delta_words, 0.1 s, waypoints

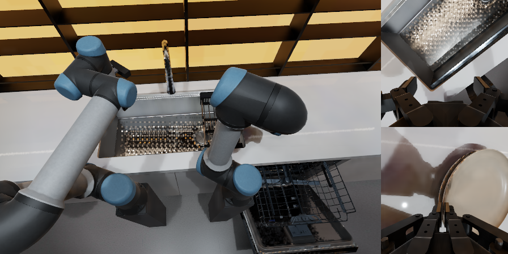R 382 968 599, 42 91 3, 90 -42 6, 4. L -310 711 510, -3 100 -1, 81 1 -59, 85. Camera 1027, 0 87 48, 100 0 0

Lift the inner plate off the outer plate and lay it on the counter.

R up 13 tipleft 1 close 4
